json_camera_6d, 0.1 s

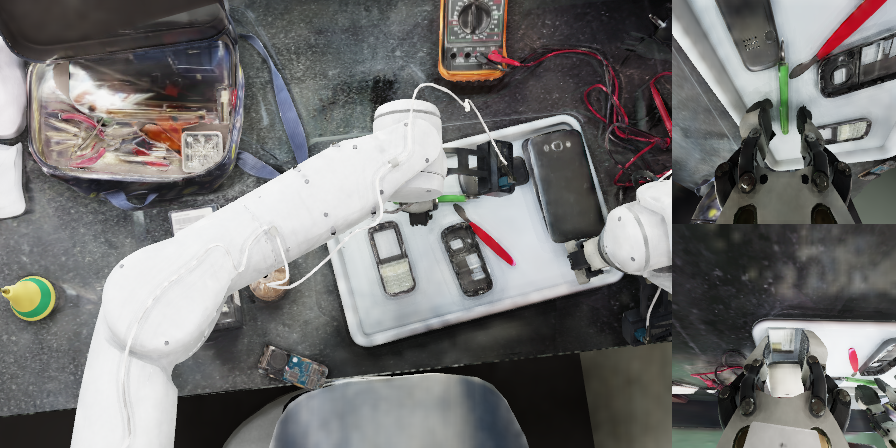R 349 48 1144, 0 18 98, -96 27 -5, 40. L 119 -35 1156, 17 18 97, 2 98 -18, 31. Camera 1148, 0 -18 -98
{"right": {"position": [0.349, 0.048, 1.144], "rotation": [0.277, 0.945, -0.177, -0.961, 0.272, -0.050], "gripper": 0.040}, "left": {"position": [0.119, -0.035, 1.156], "rotation": [0.985, -0.050, -0.166, 0.019, 0.983, -0.182], "gripper": 0.031}}

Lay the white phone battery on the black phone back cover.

{"right": {"position": [0.349, 0.048, 1.144], "rotation": [0.276, 0.945, -0.177, -0.961, 0.272, -0.050], "gripper": 0.039}, "left": {"position": [0.119, -0.035, 1.156], "rotation": [0.985, -0.049, -0.167, 0.019, 0.983, -0.182], "gripper": 0.024}}
